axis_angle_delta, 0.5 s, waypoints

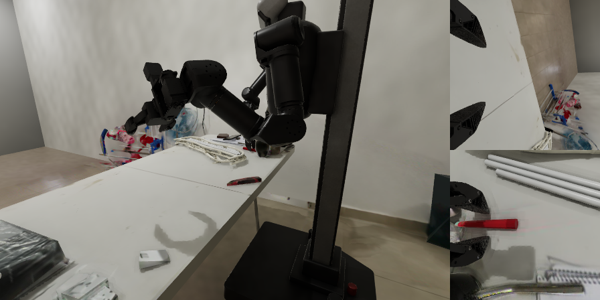R 301 -329 15, -18 2 -98, -12 -99 0, 41. L 380 455 255, 77 -29 -57, -37 -93 -3, 92. Camera -223 1008 421, 45 -85 -28, -88 -47 0

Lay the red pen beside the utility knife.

right position: 0.0 0.2 0.0; rotation: 0.68 -0.73 0.03 0.7; gripper: 0.0
